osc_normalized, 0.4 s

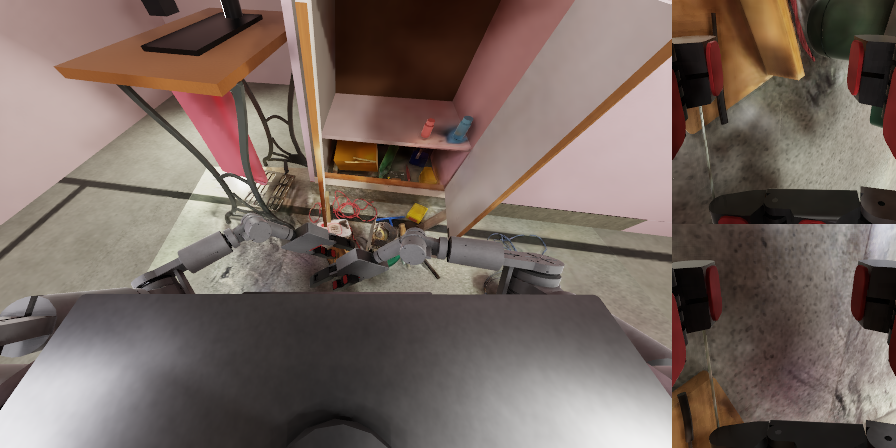R 361 52 88, -11 65 -75, -4 75 66, 106. L 518 -24 93, 11 -68 -73, -3 -73 68, 106. Base. Camera 139 1 931, 54 0 -84, 0 -100 0

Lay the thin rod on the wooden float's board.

[0.000, 0.000, 0.000, 0.000, 0.000, 0.000, -1.00, 0.000, 0.000, 0.000, 0.000, 0.000, 0.000, -1.00, 0.117, 0.000, 0.000]
